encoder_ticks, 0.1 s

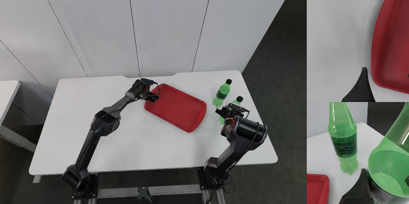R joints -30 95 -20 2 -46 -1, 319 -497 141, 77 -46 -44, -52 -86 -1, 60. L joints -36 146 -130 6 60 -18, 476 -19 82, 31 -11 -95, -36 -93 -1, 66. Camera -145 -34 987, 55 -2 -84, -7 -100 -2
1703,3124,1820,2072,1524,2038,60,1633,3710,572,2120,2726,1849,66

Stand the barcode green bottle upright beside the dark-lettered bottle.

1699,3165,1823,2065,1465,2033,20,1633,3710,572,2120,2726,1849,65
